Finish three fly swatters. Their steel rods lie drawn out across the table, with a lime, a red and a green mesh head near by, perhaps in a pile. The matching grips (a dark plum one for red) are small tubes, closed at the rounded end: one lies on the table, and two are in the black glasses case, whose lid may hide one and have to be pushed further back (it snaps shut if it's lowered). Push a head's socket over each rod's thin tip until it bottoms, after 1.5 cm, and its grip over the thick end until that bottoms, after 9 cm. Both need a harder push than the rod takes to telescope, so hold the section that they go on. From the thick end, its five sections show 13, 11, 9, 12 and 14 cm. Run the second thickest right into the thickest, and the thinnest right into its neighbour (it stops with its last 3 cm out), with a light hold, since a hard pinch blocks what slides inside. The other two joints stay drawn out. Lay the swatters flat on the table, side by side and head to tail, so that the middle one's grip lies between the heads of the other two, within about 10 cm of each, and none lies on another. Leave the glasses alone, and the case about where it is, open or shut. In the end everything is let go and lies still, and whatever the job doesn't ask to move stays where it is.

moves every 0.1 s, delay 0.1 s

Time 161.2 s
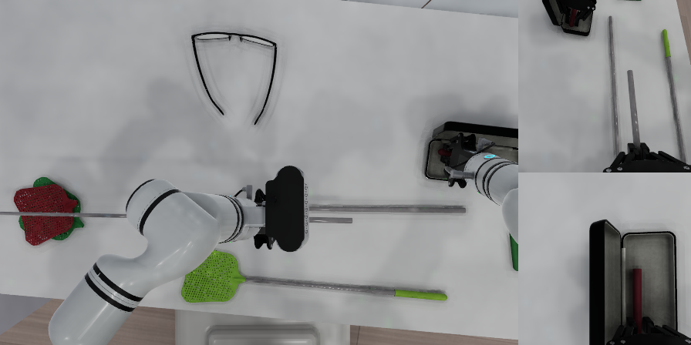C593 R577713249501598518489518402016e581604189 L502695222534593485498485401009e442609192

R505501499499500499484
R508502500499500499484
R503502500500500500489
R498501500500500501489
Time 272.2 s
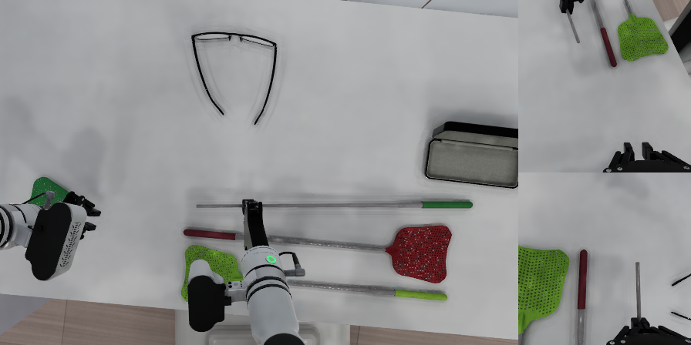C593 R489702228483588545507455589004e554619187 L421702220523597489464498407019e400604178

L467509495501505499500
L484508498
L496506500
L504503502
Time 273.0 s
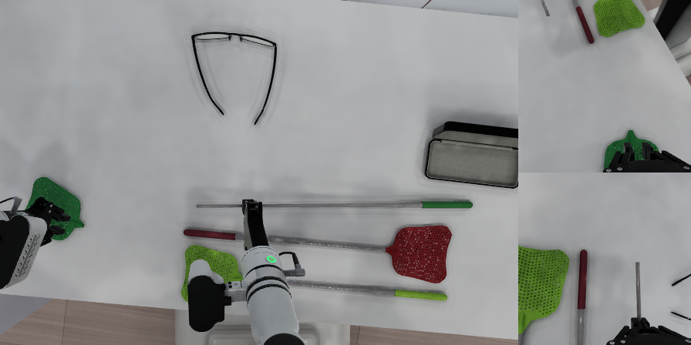C593 R489702228483588545507455589004e554619187 L409705218524597489458500409019e400604179

hold
L502501500
L503502499
L504504498
L504505497
L504505497
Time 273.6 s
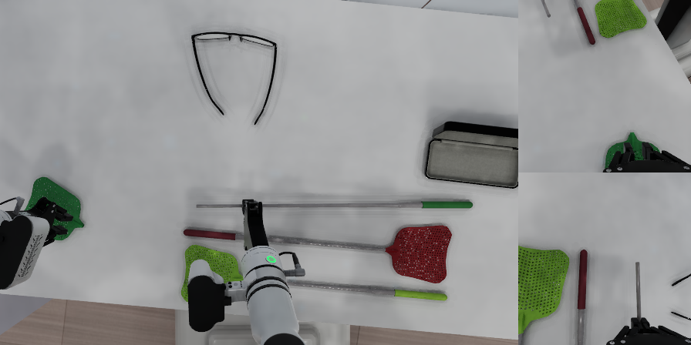C593 R489702228483588545507455589004e554619187 L410706218524597490459500409019e400605178

L504505497
L504505497
L503504497
L503505497
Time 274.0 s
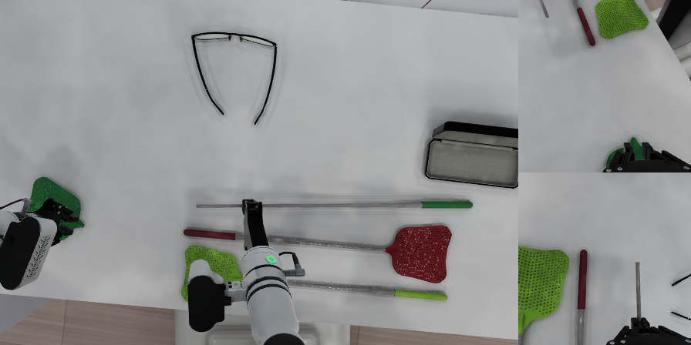C593 R489702228483588545507455589004e554619187 L412707217524596490459500409019e400606177

L504505497
L504505496
L503505497
L503505496
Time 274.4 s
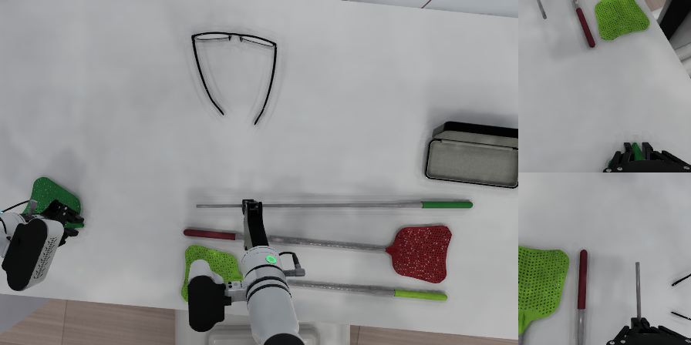C593 R489702228483588545507455589004e554619187 L413709216524596490459500409019e400607176

L503504497500499500500
L502505497
L502507498
L502505498
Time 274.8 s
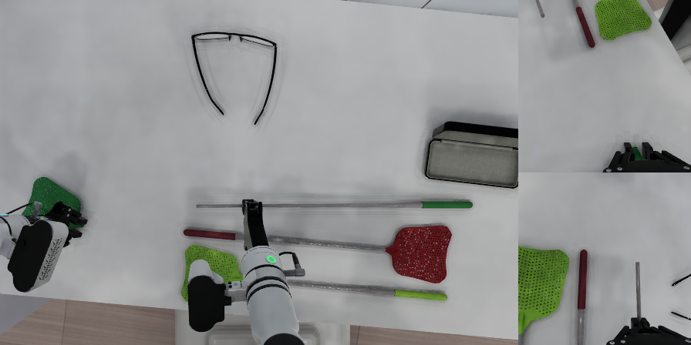C593 R489702228483588545507455589004e554619187 L414711216524596490460501408019e400608176

L501505498
L501506499
L501505499
L501503500
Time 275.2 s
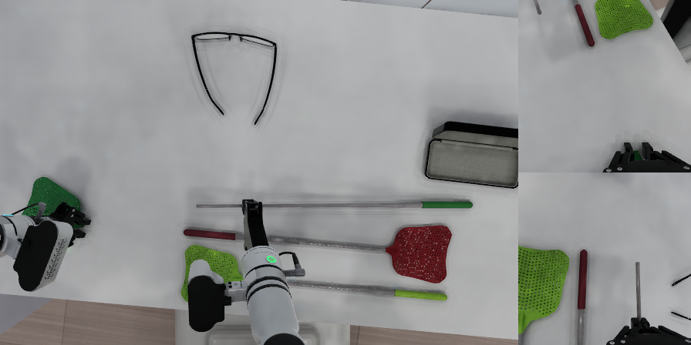C593 R489702228483588545507455589004e554619187 L415713215524596490460500408019e401609176

L500503500
L500503499
L501503499
L501503499
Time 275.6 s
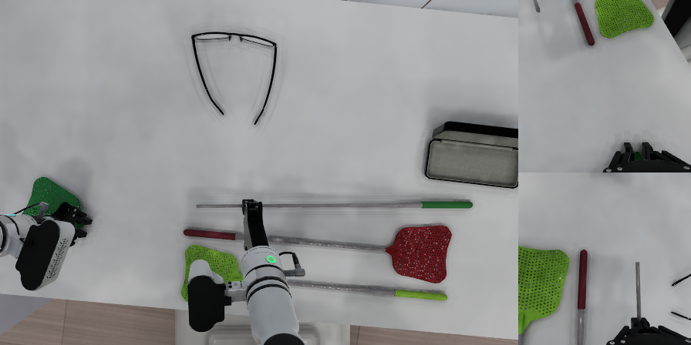C593 R489702228483588545507455589004e554619187 L415714215524596490460501408019e401610176

L500503499
L500502499
L500502500
L500503500
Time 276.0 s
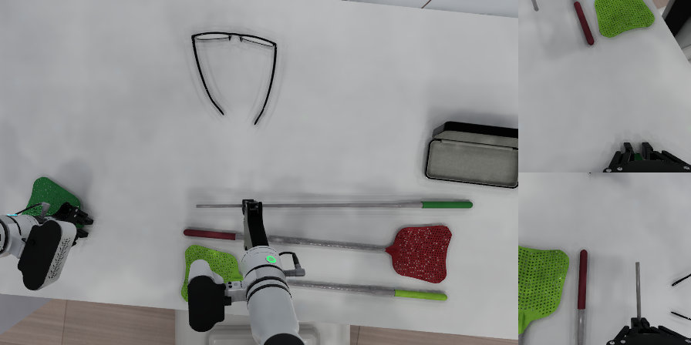C593 R489702228483588545507455589004e554619187 L415715215524596490460500408019e402610176

L501503500
L500500500
hold
L499499500
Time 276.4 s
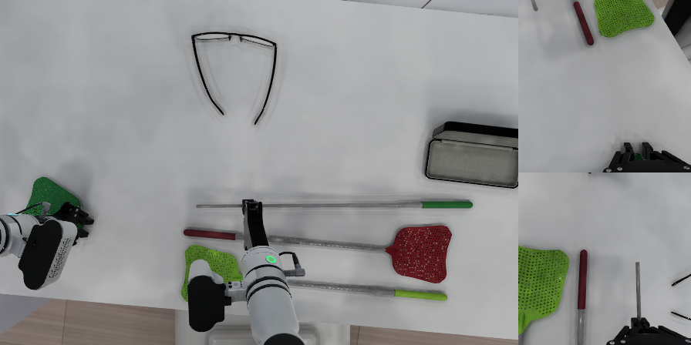C593 R489702228483588545507455589004e554619187 L416715215524596490460500409019e402610176

hold
hold
hold
L498501499500500500481
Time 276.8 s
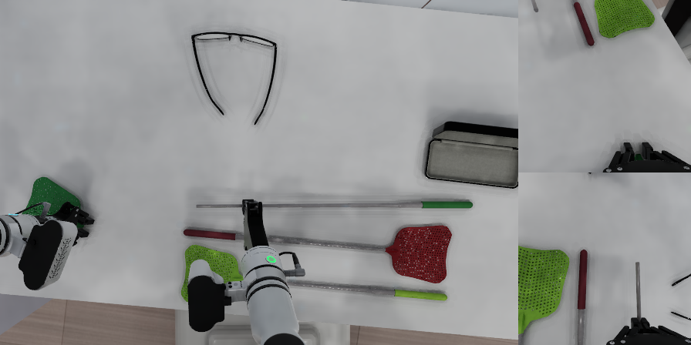C593 R489702228483588545507455589004e554619187 L416714215524596490460501409019e402610176

L497502499500500500481
L498502499500500500490
L499501500500500500493
L499501500500500500493
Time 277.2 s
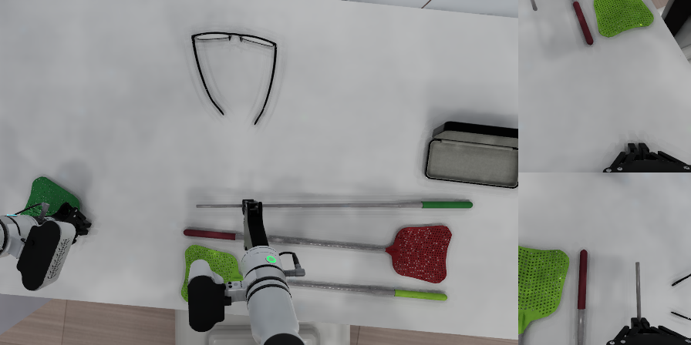C593 R489702228483588545507455589004e554619187 L415715215525596490460501408008e402610176

L500501500500500500493
hold
hold
L500497500
L500494500
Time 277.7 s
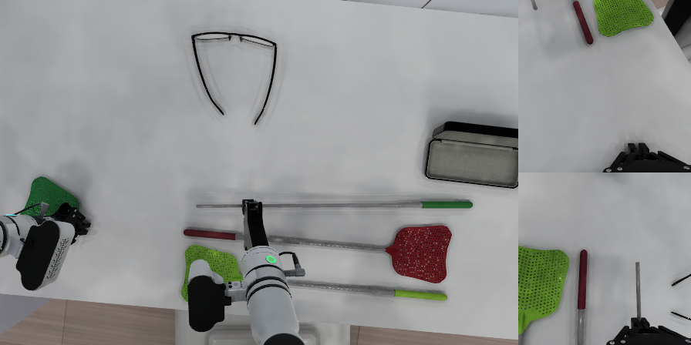C593 R489702228483588545507455589004e554618187 L415715215525596490460501408008e401610176

L500485500
Re499493506 L498478500
Re498492507 L504476501499498501493
L511477503499496502493
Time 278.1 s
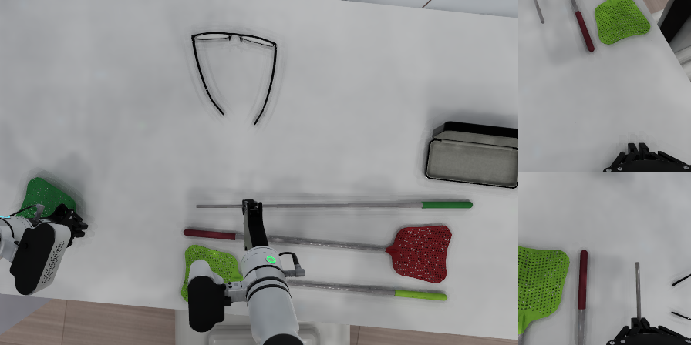C593 R489702227483588545507455589004e554618187 L416709215525596490461500408008e398608175

L528481508499493503493
L538485510498489505493
L549488513498489505493
L553489512497489505493
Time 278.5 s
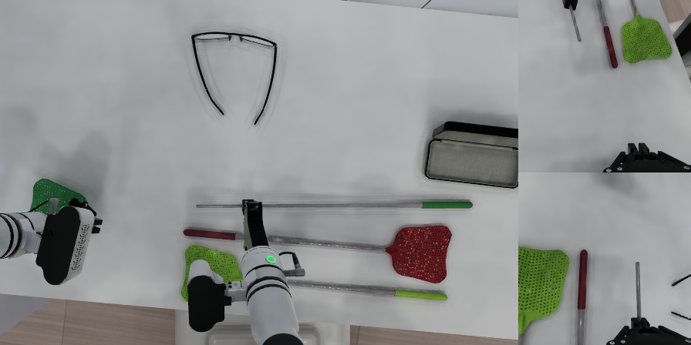C593 R489702228483588545507455589004e554617188 L427702219520597490476495403008e399605177

Re498492506 L555489513498488505493
Re498491506 L555490513498488505493
L551492509498491504493
L547495507499493503493
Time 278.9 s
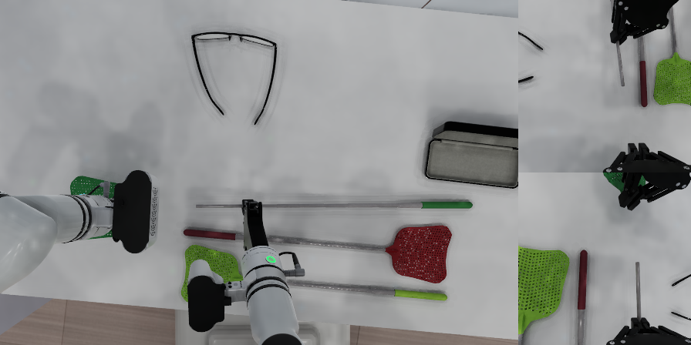C593 R489702228483588545507455589004e553615189 L448698225515598490496490401008e411605187

L536498503499496502493
L527500500
L515501499e513505501
L509501499e507505499
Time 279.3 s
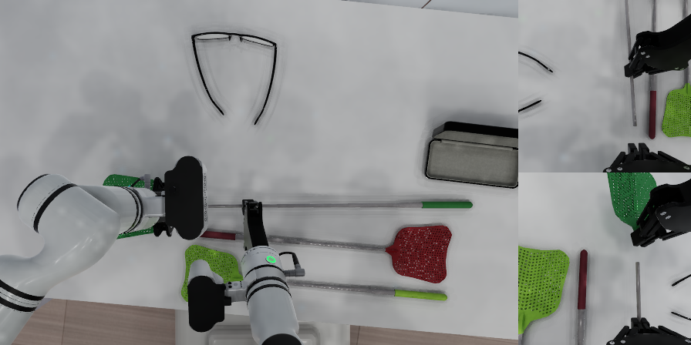C593 R489702228483588545507455589004e553615190 L461697227513599490501489401008e421604192

Re498494504 L504501498
Re498495504 L502500499
hold
hold
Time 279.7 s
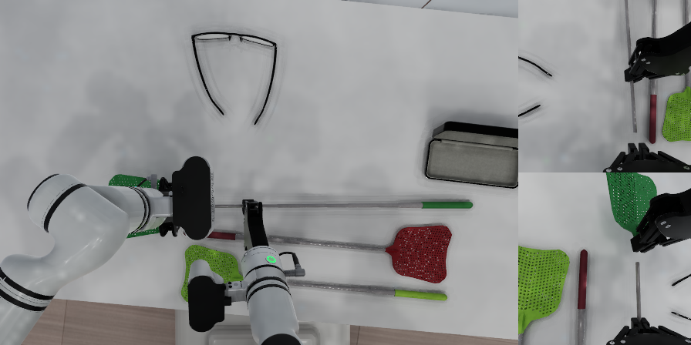C593 R489702228483588545507455589004e553613190 L463697227513599490501489401008e423606192

hold
L503500499
L505500499
L507500499
L508501500500500499493
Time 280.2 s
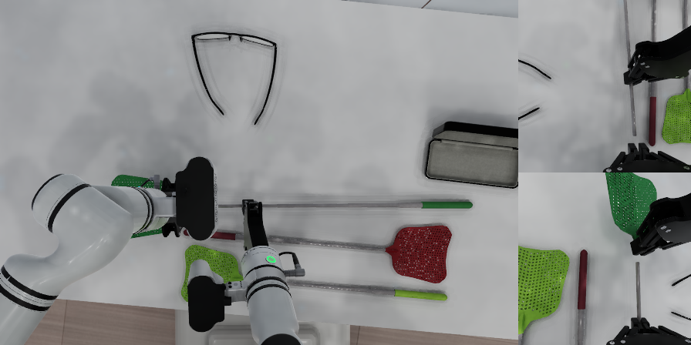C593 R489702228483588545507455589004e553613190 L464697226513599489501489401008e424606192

L507501500
L507501499
L508501499
L506501500
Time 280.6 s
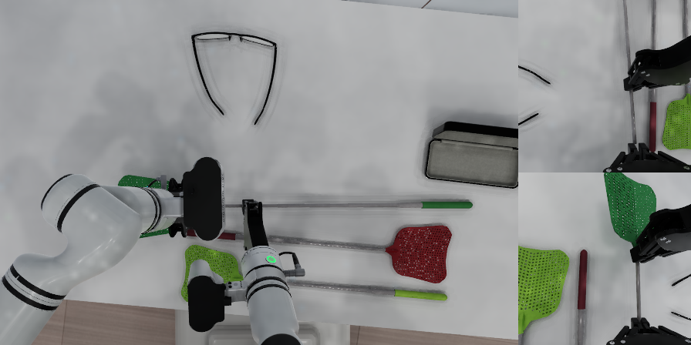C593 R489702228483588545507455589004e553613190 L467698226514598489501489401008e425606192

L503502500
L503502500
L502501500
hold
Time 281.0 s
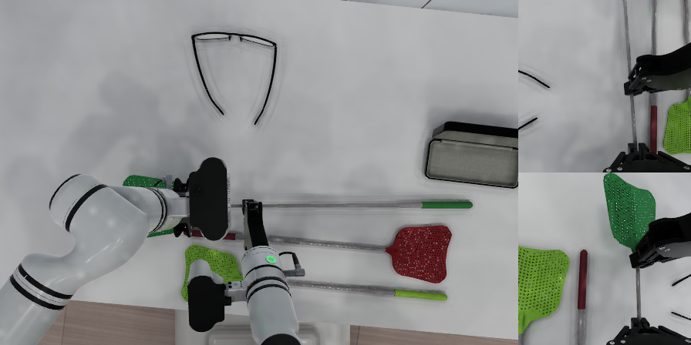C593 R489702228483588545507455589004e553613190 L468698226514598489501489401008e427606192

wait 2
L501500500
L502501501
L503501500
L504501500
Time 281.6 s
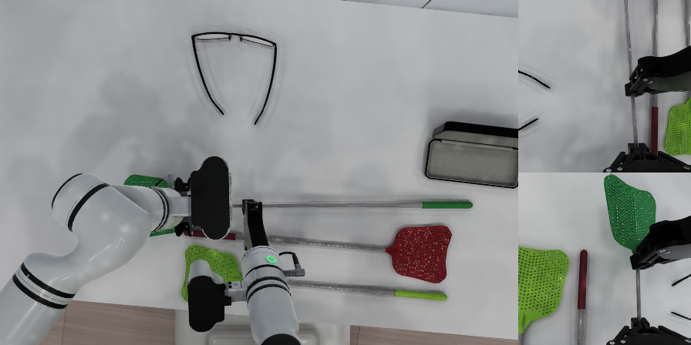C593 R489702228483588545507455589004e553613190 L469698226514598489501489401008e427606192

L504500500
L504500500
L504501499
L504501499
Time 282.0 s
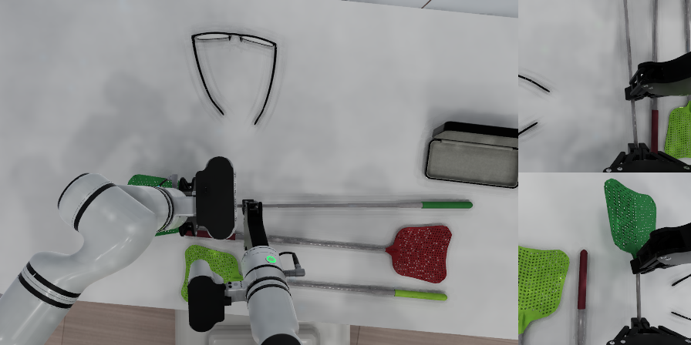C593 R489702228483588545507455589004e553613190 L470698226514598489501489401008e429606193

L505501500
L506501500
L505500500
R498499500 L503500499
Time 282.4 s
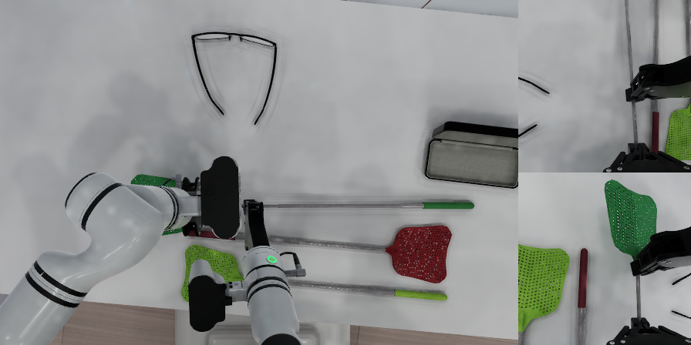C593 R490703227484588545507455589004e553613190 L471699226514598489501489401008e430606193

R498499500 L503500499
R498499500 L503500500
R498499500 L502500500
L502500500
L502500500
L502500500
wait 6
L502500499
L503500499
L506500499
L508501499
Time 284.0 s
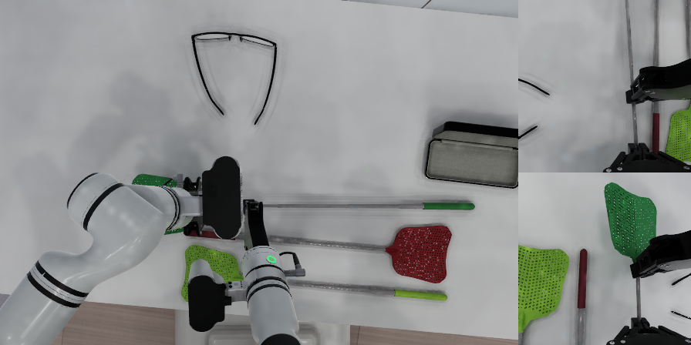C593 R490702228484588545507455589004e553613190 L472699227514598489501489401008e430606193

L509501499
L511501498
R498500500 L510500498
R497500500 L511500498
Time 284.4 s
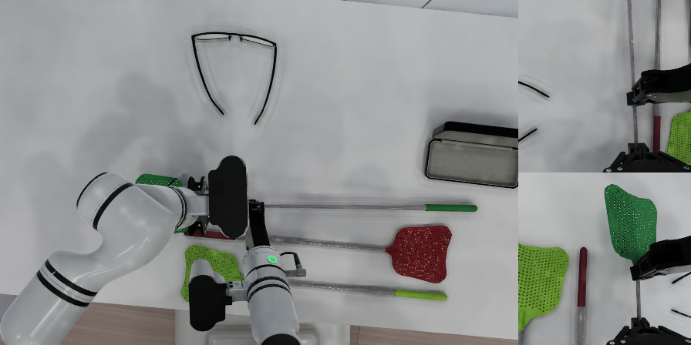C593 R490702228485588545507455589004e553613190 L473699227513599490501489401008e432606193

R497500500 L512500498
R497500500 L511500498
R497499500 L510500498
R497499500 L510499498
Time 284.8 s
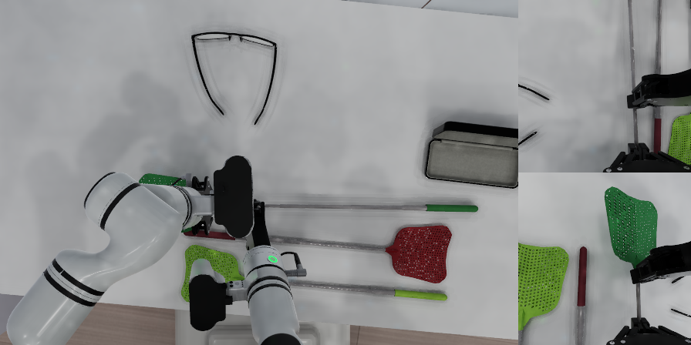C593 R490703228485588545507455589004e553613190 L474700227512599490501489401008e434606194

R496499500 L509499498
R496499500 L509499498
R496499500 L509499498
R496499500 L509499498
R496499500 L509499498
R496499500 L509499498
R496499500 L509499498
R496499500 L508499498
R496499500500499501525 L504498498
R496499500500499501525 L499498499
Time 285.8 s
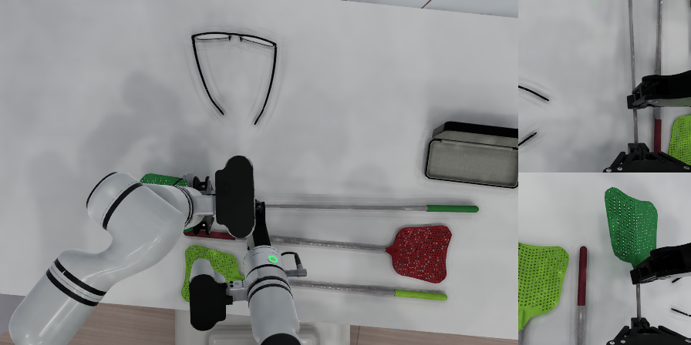C593 R490702228484588545507455589007e553613191 L475700227513599489501489401008e434606194

R499500500500499500518 L497498500
R507503500 L493499502
R512504500 L496499501
R517504499 L496500501
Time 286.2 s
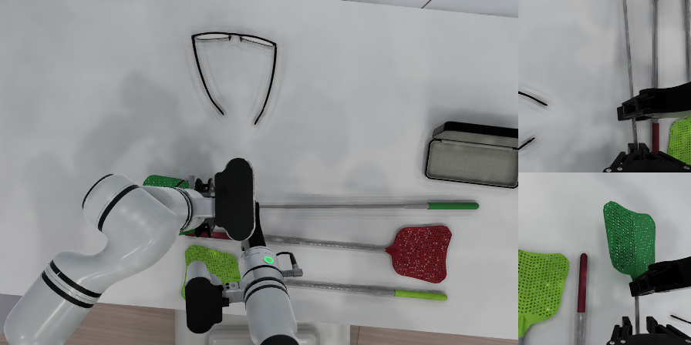C593 R488702227482587545506455589028e554613191 L476699226515598489500489401008e433606193

R530505499 L495500501
R541506499500500501500 L495500501
R549507499496500504500 L496500501
R549507499493499507500
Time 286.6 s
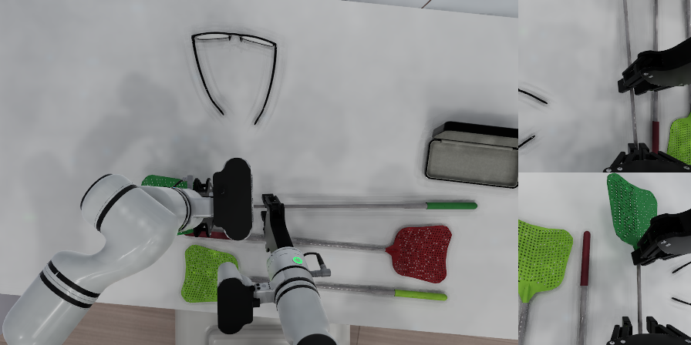C593 R499704227480588544505457590028e565612190 L475699226515598489501489401008e432607193

R550506499490498510500e563484480 L499500501504501499493
R550507497487497512500e557476481 L499500501508502499493
R548506499487499513500 L499501500509502499493
R545504501488499513500 L499501500509501500493
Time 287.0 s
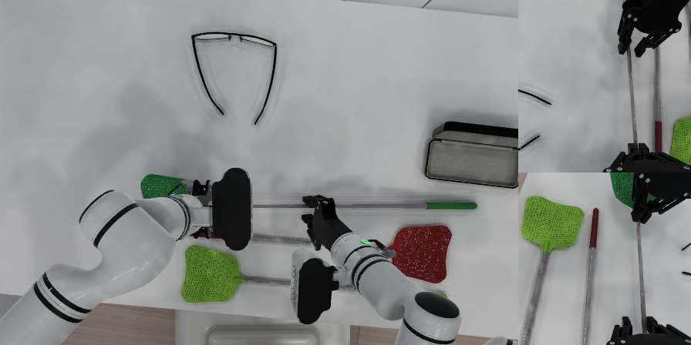C593 R517707225465590527503472596028e587606185 L475699226515599496499496400008e427608191

R530499504491500510500 L499500500509501500493
R522498505493501509500e515513480 L499500501509502499493
R514499502495504507500e511514483 L499501501509502499493
R505503494496504503500 L499501500509501500493
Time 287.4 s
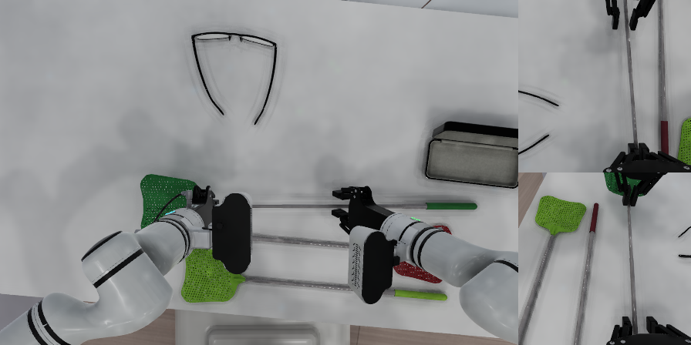C593 R528707227455588517502482598028e594602182 L475699227515598509498509400008e421611188

R499501496 L499500500506501500493
L500500500
hold
hold
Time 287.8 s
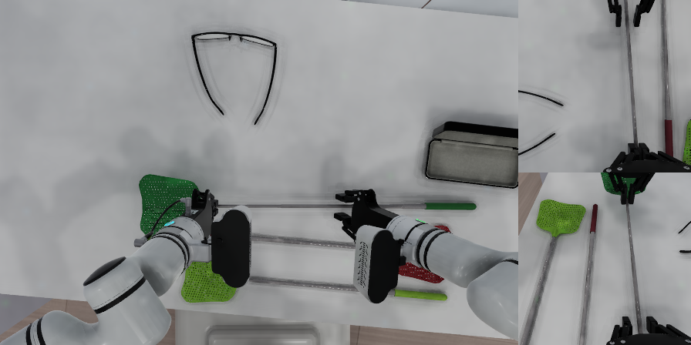C593 R529707226454587516504484599028e595603180 L475699227515598515497516401008e418612185

hold
R500501500500500500494
R500501501500499500494
R500500501500499500488
R500500501500500500488
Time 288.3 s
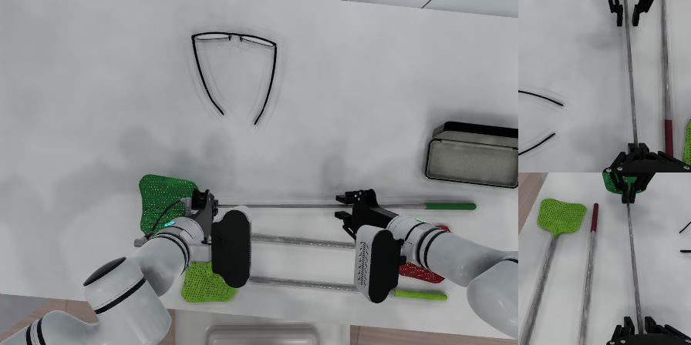C593 R529708226454588516504484599021e595603180 L475699227515598515497516401008e418612185

R500500500500500500489
R500500500500500500492
R500500501500500500494
R500500500500500500495
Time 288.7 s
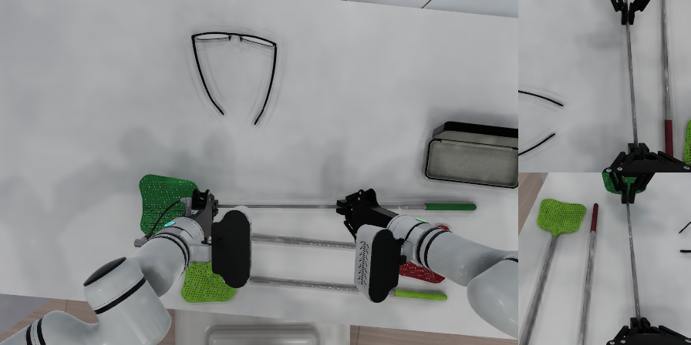C593 R529708226454588516504484599006e595603180 L475699227515598516497516401008e418612185

R500500500500500500495
R499499500500500500495
R499498500500500500507
R495497501
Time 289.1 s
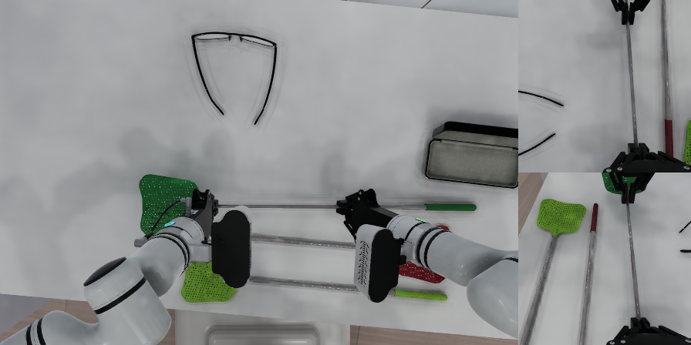C593 R529708226454588515504485599006e595603180 L475699227515598516497516401008e418612185

R491496502
R484496502
R478496502
R474495502
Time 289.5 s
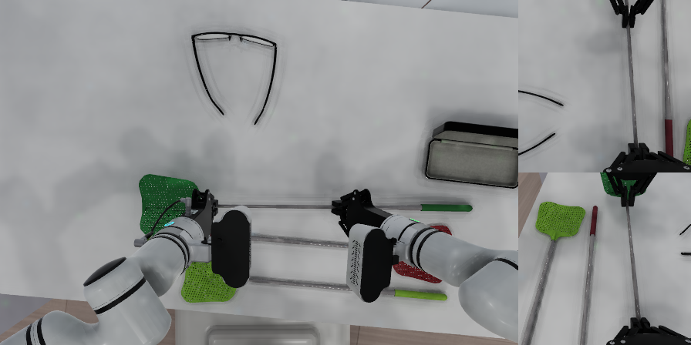C593 R526707226455588515504485599006e593602182 L475699227515598516497516401008e418612185

R473495503
R473496503
R473496502e487506507
R473496502e487507505
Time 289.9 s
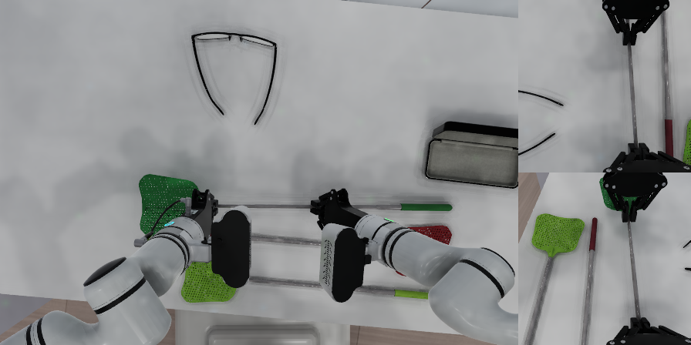C593 R517706226455588515504485599006e588601186 L475699227515598516497516401008e418612185

R474496501
R483497501
R485497501
R485498501
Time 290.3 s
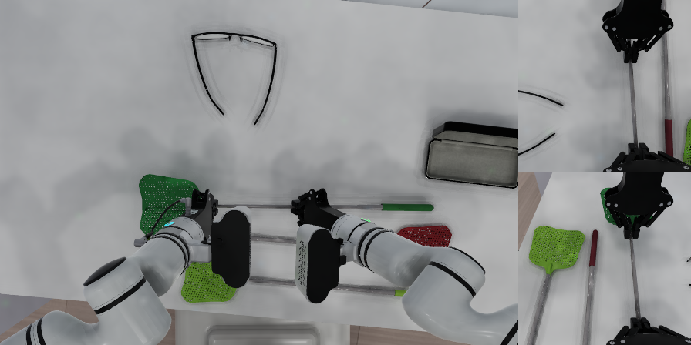C593 R509705226455588515504485599006e584603188 L475699227515598516497516401008e418612185

R484497502
R490498501
R491498501e496506499
R491498501e496507499
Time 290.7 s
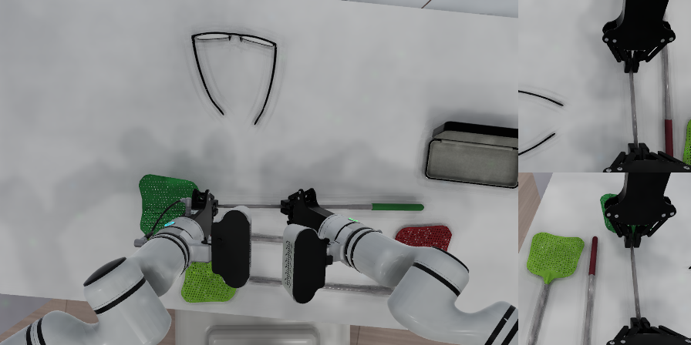C593 R505705226455588515504485599006e581603190 L475699227515598516497516401008e418612185

R490499500
R494499500
R494499501
R492498501
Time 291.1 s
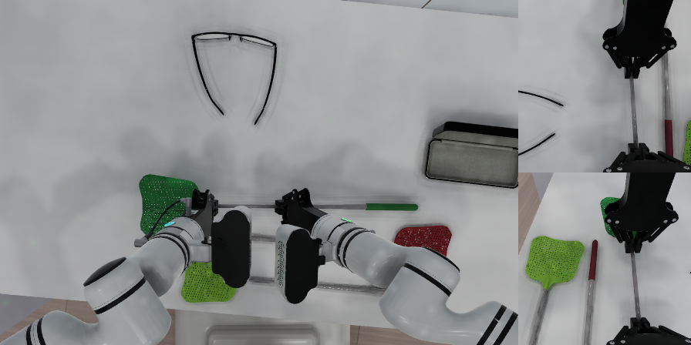C593 R502704226455588515504485599006e580605190 L475699227515598516497516401008e418612185

R493498501
R494498501
R494498501
R495498501
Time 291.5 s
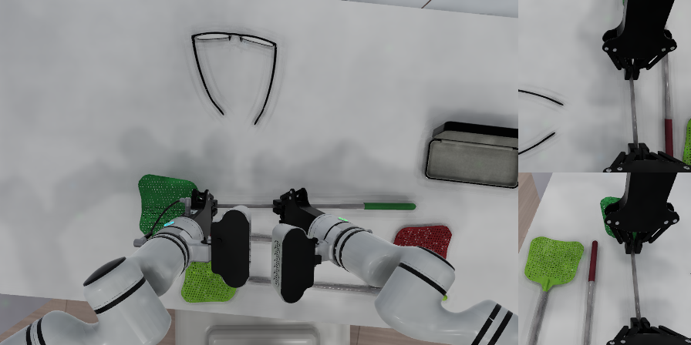C593 R502705227455588515504485599006e579605190 L475699227515598515497516401008e418612185

R495497500
R495497500
R495497501
R495497501
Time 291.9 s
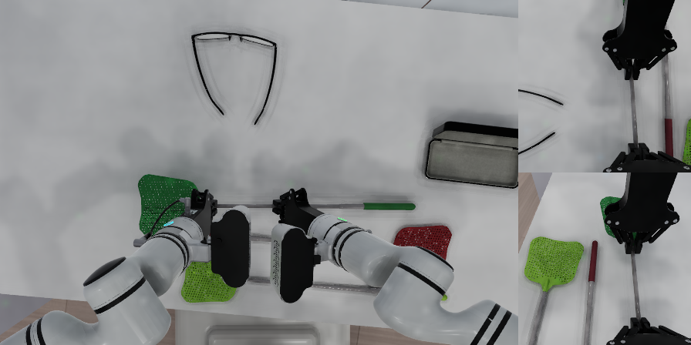C593 R502705226455588515504485599006e578605190 L474699227515598516497516401008e418612185

R495498500
R495498500
R495498500
R495498500500500501490 L501500500500500499533
R495498500 L501500500500500499533
R497498500 L499500500500500500526
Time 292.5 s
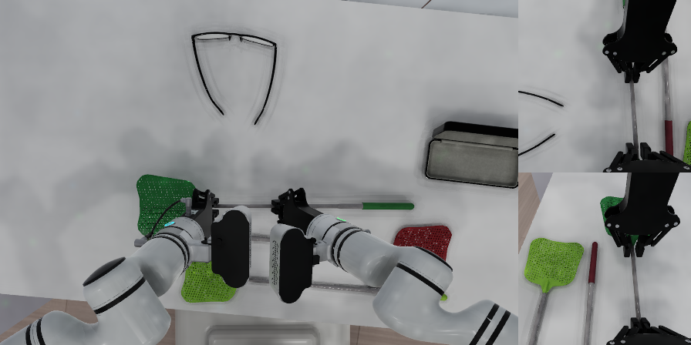C593 R500704227455588515504484599006e578605190 L475699227516597516497516401023e418612185

R502500500 L496501500500500501508
R502500500 L497500500
R502500501 L498500501
hold
